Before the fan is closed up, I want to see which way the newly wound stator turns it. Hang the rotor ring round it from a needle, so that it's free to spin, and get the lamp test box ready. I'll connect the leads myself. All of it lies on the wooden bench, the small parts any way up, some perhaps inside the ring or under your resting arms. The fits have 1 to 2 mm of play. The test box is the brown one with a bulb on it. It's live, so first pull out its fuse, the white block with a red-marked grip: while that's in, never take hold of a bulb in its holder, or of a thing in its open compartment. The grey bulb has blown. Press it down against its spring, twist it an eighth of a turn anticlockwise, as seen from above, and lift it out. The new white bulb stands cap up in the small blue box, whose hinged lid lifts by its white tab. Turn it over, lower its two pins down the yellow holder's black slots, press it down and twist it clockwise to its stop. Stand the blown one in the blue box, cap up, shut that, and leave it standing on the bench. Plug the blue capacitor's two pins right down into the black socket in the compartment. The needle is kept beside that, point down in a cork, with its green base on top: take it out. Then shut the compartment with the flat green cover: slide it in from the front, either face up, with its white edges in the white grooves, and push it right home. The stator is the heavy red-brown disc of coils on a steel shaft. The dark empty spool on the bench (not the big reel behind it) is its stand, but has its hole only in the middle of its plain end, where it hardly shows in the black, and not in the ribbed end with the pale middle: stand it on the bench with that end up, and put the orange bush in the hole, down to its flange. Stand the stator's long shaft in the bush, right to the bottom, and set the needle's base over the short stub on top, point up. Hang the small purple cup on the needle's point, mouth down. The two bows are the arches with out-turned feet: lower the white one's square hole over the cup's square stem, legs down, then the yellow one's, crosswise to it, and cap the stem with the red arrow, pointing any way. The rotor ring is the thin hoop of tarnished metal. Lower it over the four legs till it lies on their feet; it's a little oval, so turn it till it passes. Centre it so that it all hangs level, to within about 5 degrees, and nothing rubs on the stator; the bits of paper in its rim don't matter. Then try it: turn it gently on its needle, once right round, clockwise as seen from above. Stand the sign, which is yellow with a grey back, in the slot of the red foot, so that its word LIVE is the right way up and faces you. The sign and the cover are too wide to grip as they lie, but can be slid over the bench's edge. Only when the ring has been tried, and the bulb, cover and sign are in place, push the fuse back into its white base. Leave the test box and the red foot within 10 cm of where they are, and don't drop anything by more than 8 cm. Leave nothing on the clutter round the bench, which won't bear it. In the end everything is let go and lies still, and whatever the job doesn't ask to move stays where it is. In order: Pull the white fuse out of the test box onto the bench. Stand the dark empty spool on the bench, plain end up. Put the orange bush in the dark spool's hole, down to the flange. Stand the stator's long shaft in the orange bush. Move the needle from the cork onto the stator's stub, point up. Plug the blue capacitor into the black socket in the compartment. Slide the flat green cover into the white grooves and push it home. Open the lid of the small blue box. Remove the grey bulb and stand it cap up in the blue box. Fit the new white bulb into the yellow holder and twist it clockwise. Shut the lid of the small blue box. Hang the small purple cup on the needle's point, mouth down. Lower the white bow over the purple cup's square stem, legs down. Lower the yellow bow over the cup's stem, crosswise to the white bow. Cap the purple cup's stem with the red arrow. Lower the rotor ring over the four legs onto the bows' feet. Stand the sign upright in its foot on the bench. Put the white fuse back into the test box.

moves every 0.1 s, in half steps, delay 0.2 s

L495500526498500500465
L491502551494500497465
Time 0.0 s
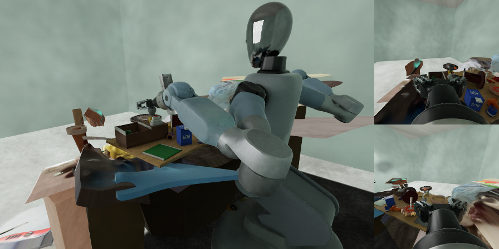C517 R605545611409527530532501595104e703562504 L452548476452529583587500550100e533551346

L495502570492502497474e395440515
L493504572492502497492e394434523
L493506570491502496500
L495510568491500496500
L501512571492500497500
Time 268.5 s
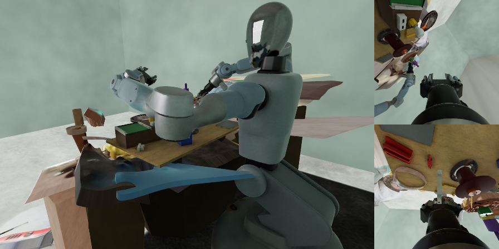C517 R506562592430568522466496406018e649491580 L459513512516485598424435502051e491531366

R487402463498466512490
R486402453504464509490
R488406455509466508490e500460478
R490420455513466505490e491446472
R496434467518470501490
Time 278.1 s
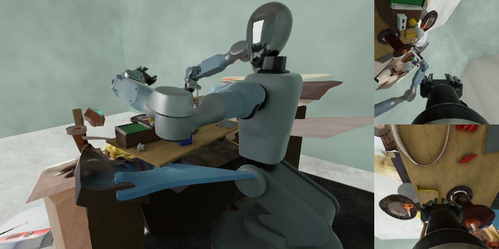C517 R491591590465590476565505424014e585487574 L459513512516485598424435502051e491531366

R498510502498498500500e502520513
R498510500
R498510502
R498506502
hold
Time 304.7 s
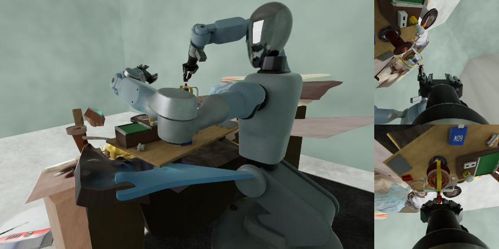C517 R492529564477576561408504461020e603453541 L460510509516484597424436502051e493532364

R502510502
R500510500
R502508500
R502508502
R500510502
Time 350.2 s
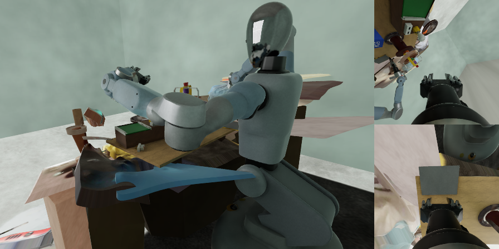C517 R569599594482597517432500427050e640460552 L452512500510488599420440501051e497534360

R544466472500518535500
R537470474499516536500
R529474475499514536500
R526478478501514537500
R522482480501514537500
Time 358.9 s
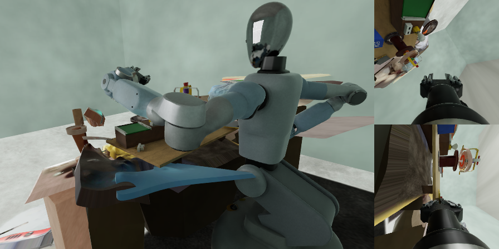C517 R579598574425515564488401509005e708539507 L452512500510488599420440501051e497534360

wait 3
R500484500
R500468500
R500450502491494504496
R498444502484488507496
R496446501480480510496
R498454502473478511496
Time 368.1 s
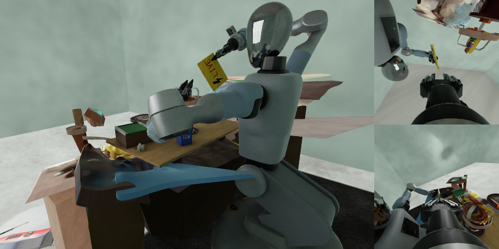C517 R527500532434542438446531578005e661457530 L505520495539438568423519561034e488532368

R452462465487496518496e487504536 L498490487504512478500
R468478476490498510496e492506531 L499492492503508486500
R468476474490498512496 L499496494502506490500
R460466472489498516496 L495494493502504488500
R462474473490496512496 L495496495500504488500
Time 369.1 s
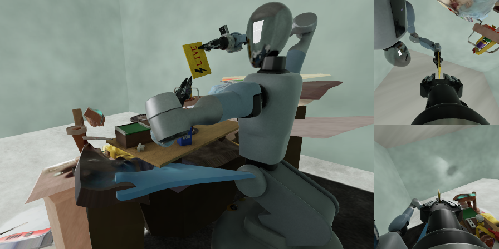C517 R508485520429515431437531572005e654458542 L502516491531427561435530569034e487534370

R487490492e495512526
R489492494497500504496e500516531
R493490495
R493494493497500504496
R491494492
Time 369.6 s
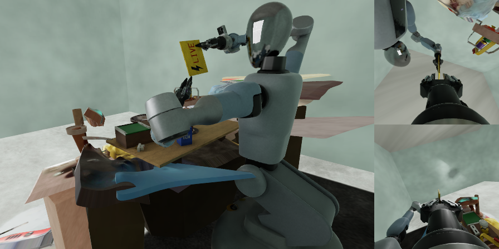C517 R505483519428510431436530571005e653461548 L502516491531427561435531569034e487534370

R491496492498498502496e497514526
R495496495e500518531
hold
hold
hold
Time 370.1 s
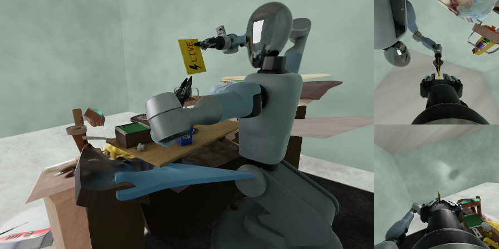C517 R504482518429508430435530570005e652462551 L502516491531427561435531569034e487534370

hold
L504490509
L509478516
L516462523
L521454528
L522458524
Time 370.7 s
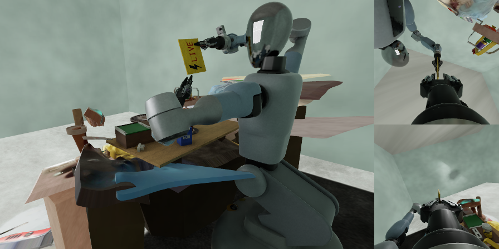C517 R504482518429508430435530570005e652463551 L503513495530428562435532569034e486534371

L519464520
L513472517
L512474512
L507484505e500508500
L504492499e503508496
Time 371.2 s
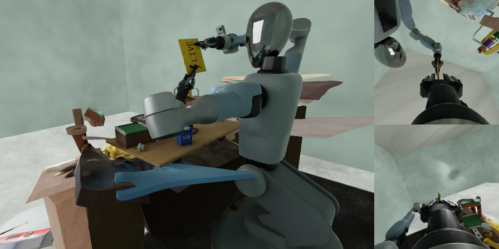C517 R504482518429508430435530570005e652463551 L507506500530428562435532569034e484534373

L502498498500500500467
L500498498500500500467
L502498498500500500479
hold
hold
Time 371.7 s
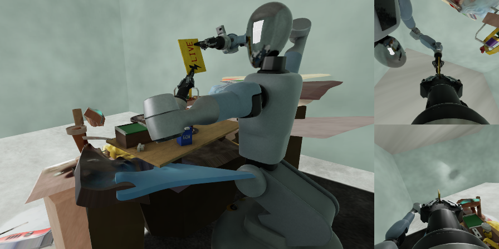C517 R504482518429508430435530570005e652463551 L507505500530427562436532569005e484535373

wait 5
R500500500500500500518
R500500500500500500518
R500500500500500500515
R500502500500500500505
hold
hold
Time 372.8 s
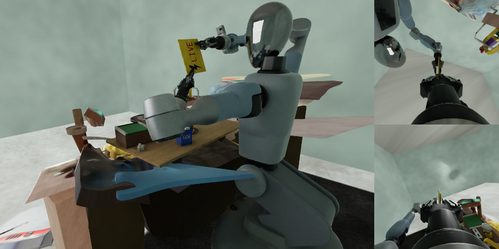C517 R504482518429508430435530570022e654464551 L507505500530428562435532569005e484535373

hold
R517500515
R533498531
R547492545
R552490548e554550524
R543490543e546548525
R541488542 L512516500497500506496
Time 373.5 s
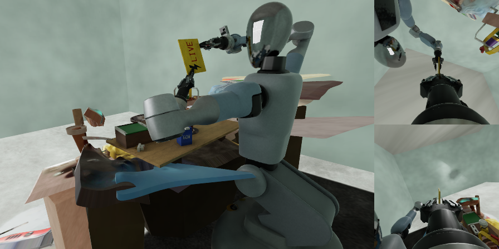C517 R513481526429508430435530570022e661469554 L507505500530428562435532569005e484535373

R548492546 L526532501494502511496
R543490545 L524534500492502511496
R535504541504502499510 L532542504490502512496
R533518543509502496510 L542554506488502518496
R532520547509502494507 L546558506487502518496
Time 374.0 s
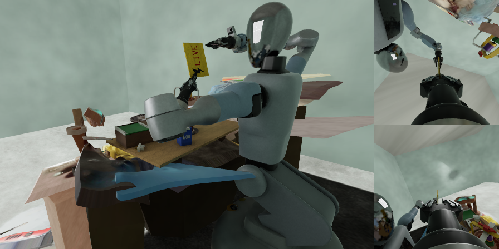C517 R523481535429510430435530570025e669477556 L513512500538434565433529568005e485535372

R523534543514502490500 L543556508487502518496
R514550543521502488500 L548556507487502518496
R511556541521502486500 L545554508487502518496
R509556540521502486500 L544552512486502520496
R509560540521502486500 L545552519486502520496
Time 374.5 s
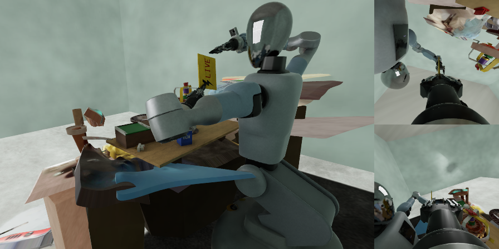C517 R530494546431529434439524575032e670478555 L526527503550452572429524566005e487535370

R509554538519502487500e485472483 L543546518487502518496e500512500
R511556539519500485500e483470483 L545544523486504520496e497514504
R513560541523500484500 L544542526486502522496
R509552538521502486500 L540536524487502518496
R514550535521500486500 L542534526487502518496
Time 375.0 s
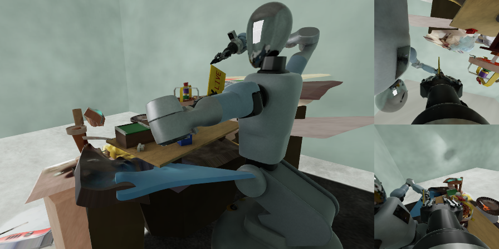C517 R533508555436549441441518579032e667473553 L536539508558470576426520564005e486536371

R520554536523498484500 L544540535485502524496
R516544534519498487500 L542530528490504521496
R519540530519498487500 L539524534490504521496
R524544533521496484500 L538528548486502522496
R522536526517496485500 L535518541488502518496
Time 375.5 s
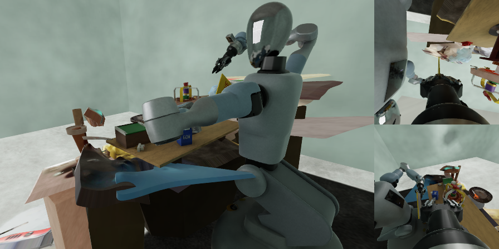C517 R538521565445569452441509580032e663468550 L546549518562494578423514563005e480538379

R525530527517494485500 L533518541488502520496
R533532531521492484500 L533524551487500524496e463518566
R525526527519494487500 L532516545490502521496e468520565
R529522522517494487500e493492493 L532512549490502519496
R536522523519492483500 L527514560488500522496
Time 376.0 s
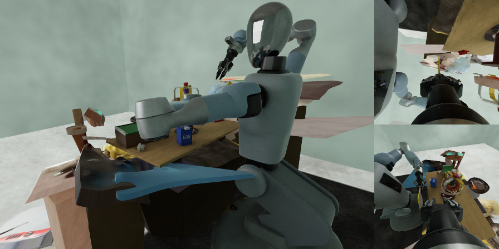C517 R544528570457581461438504578032e660464548 L554555529562513577422509562005e473539393

R531516520517492485500 L526508556488500520496
R531512518517490487500 L522504559488500518496
R537512519517490485500 L520506567488500520496
R538510517517490485500 L520504569490498521496e485486613
R538510517517490485500 L516502568490498521496e493476613
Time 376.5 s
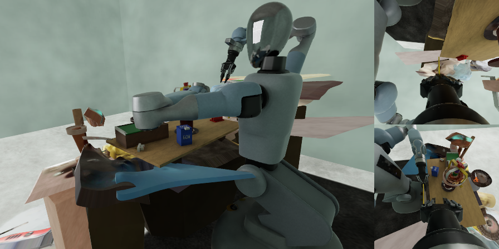C517 R554533576474593473431502572032e657461544 L561559546557536574420502560005e466537420

R539510518517490485500 L517500570488500520496
R538510515517490485500e484476465 L513498572490498521496
R523506508510494492500e484478466 L507496548495498513496
R527508509510494490500 L505496538496498509496e510438545
R534512514515492486500 L503498539494498509496e514424545
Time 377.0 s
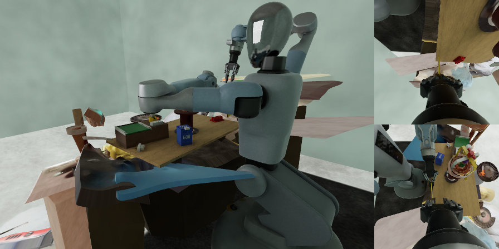C517 R562536579487598483425501566032e655457537 L566560560551550570420496560005e466529443

R532512512515490486500 L501500539496500511496
R525510509510494492500e484482466 L496500530496498509496
R515512505505496495500e482482468 L499500514e512452514
R509514504 L499498506e510450500
R504516501502500498500 L496502501
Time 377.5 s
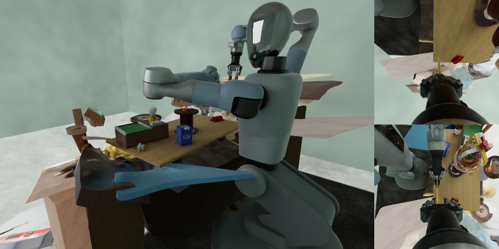C517 R568538582495600492421501562032e652454532 L567559566547555569420494560005e468519451

R504514501e485490483
R504512501503500496500e481488480
R506512503 Le509466498
R504512501 Le509460498
R504512501e484492485 L496502501
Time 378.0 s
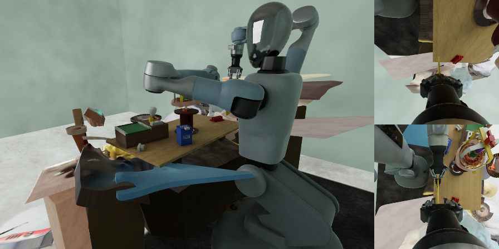C517 R569541582497600493421502562032e649452528 L567559567547555569420494559005e469514451

R504508503e484492485
R504502503
hold
hold
hold
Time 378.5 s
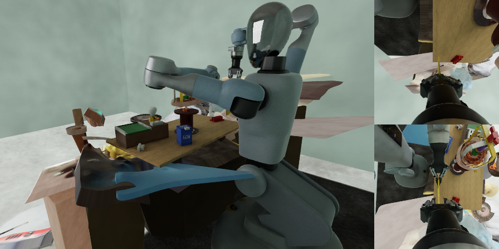C517 R569543582497600493421502562032e648451527 L567560567546555569420493559005e470510451

hold
hold
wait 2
R500514500500498500500
R498528500
R501542496
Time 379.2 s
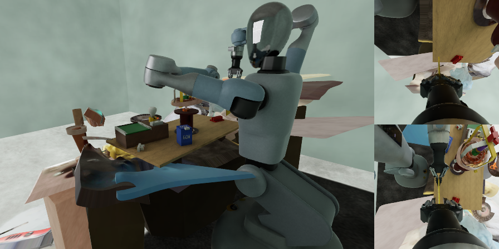C517 R569543582497600493421501561032e647450527 L567560567546555569420493559005e470510450

R501542496e487496502
R501536496e486496499
R501530496
R501524496
R502520498
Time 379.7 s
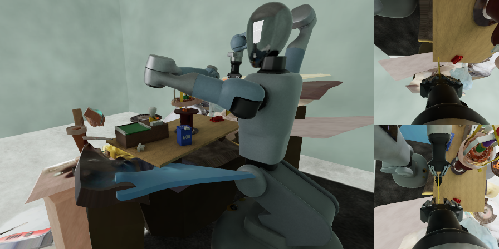C517 R568552582497600493421501561032e645450528 L567560567546555569420493559005e470510450

R502516498
R502512498
R500510500
R500512500e491496496
R502514498e491496496
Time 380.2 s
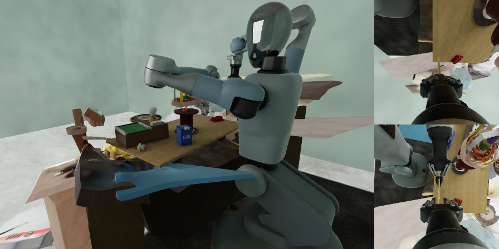C517 R568555581497600493421502561032e644450529 L567560567546555569420493559005e470510450

R502514498
R500508498
hold
R500502498502498498469
R500502498502498498469
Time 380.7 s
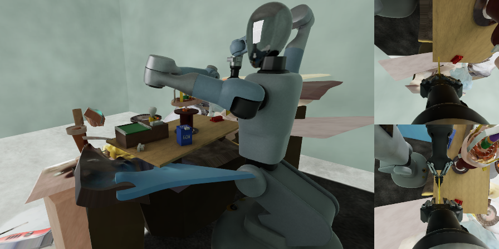C517 R568558581497600493421502561032e643450529 L567560567546555569420493559005e470510450

R500500500500500500479
hold
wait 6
L500500500500500500518
L500500500500500500518
L500500498500500500515
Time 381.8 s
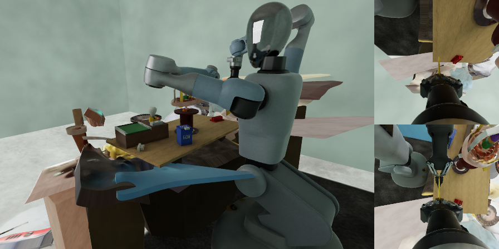C517 R568558581497600493421502561005e643450529 L567559567546555569420493559013e470510451

hold
hold
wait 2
L492490488
L482480476
L472466464
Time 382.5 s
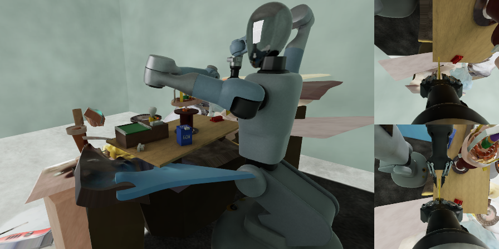C517 R568558581497600493421502561005e643450529 L565559565546556569420493559022e470508447

L468460455
L481472472e503470454
L482476468502498500500e505468450
L473478450500496500500
L476484465
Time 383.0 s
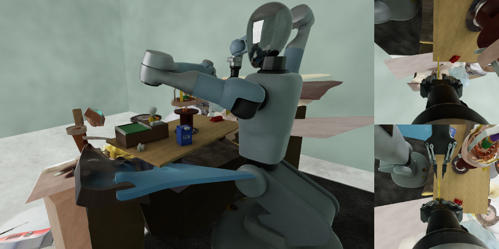C517 R568558581497600494421502561005e642450529 L559551556546555570419493558022e469505433

R494504513500502500496 L483492462500494500500
R487508528498506502496 L478494445500488502500e508490426
R484508532497508504496 L475492447502488502500e510488425
R479512545495512505496 L482498452500492502500
R473516560493514505496 L482500456500490500500
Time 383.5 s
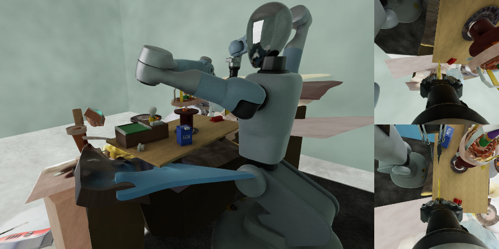C517 R566559585496600492423502563005e640450533 L553549545540555573415493552022e470504420

R478514553495512505496 L486498467500492500500
R476512553495512505496 L495502481
R471514560495516505496 L499500496e510480492
R476514553495512503496 Le511476496
R476512554495512505496e487524550
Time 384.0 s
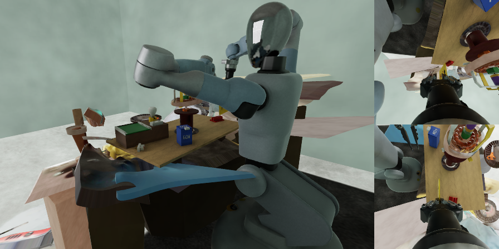C517 R560563600490599487431503572005e634454545 L550548539537555575412493548022e471503410

R470514562495514507496e485530556
R476512551495512505496
R476512551495510503496
R473516556495512503496 Le509478498
R478518553497512504496 Le511476496
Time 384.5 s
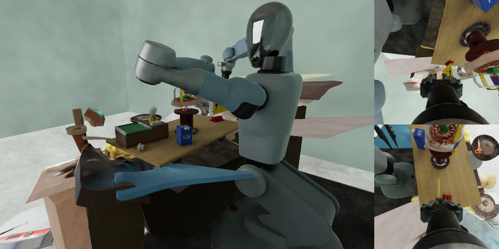C517 R554567613485597483438504579005e629460557 L550548539537555575412493548022e473501409

R484516540499506504496
R488518532500504502496
R489518526
R490514523
R492510519500502502496e497514518 Le509480498
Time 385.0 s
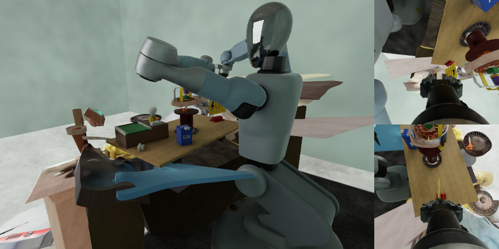C517 R551571621483597483442504581005e625464563 L550548539536555575412493548022e474499409

R493508515e501512514 Le511480498
R498504510
R499504508
R499506508
R499508508
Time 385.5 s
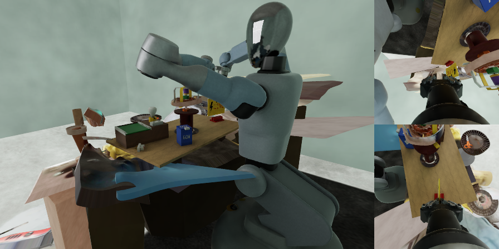C517 R550573624482597483443504582005e623467566 L550548539536555575412493548022e474497409

R496508509
R496508509
R499504508 Le506488499
R499500504 Le506488499
hold
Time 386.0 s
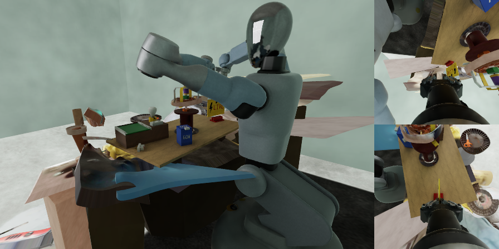C517 R550575625482597482443504582005e622468567 L550548539537555575412493548022e475496408

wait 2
R503502505
R505506505
R507508505
R509510506498500502496
R506508503
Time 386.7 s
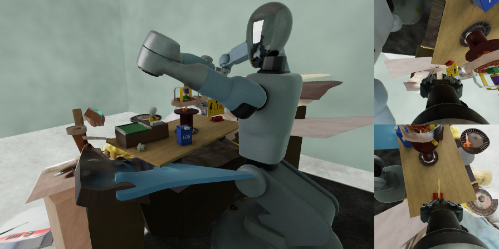C517 R550575626482597483443504582005e623468568 L550548539537555575412493548022e475495408

R504504501
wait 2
R502502500
R502506498
R500508498
R502510498
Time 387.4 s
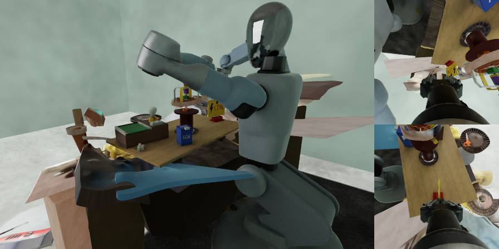C517 R551577626481597482443504582005e623469569 L550548539537555575412493548022e475495408

R502512500
R502512500
R502514500
R500514500
R500512500
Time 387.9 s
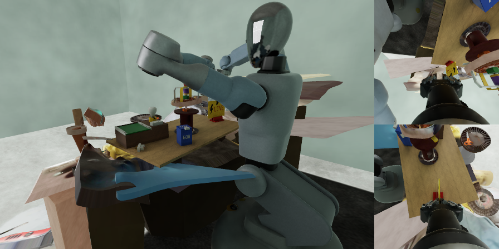C517 R551579626481597482443504582005e623469569 L550548539537555575412493548022e475495408

R502512500
R502512500
R500512500
R500512498
R500514498
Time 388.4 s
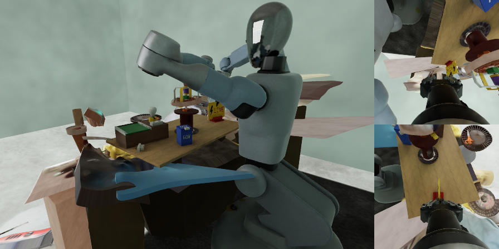C517 R551581626481597482443504582005e622470570 L550548539537555575412493548022e475495408

R502512500
R502512500
R500512500
R500512498
R500514498
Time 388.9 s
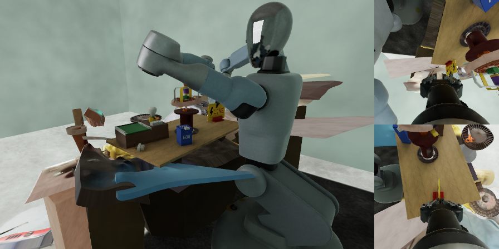C517 R551583626481597482443504582005e622471570 L550548539537555575412493548022e475495408

R500516498
R500500500
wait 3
R500502500500500500521
R500502500500500500521
R500502500500500500518
R500500500500500500505
hold
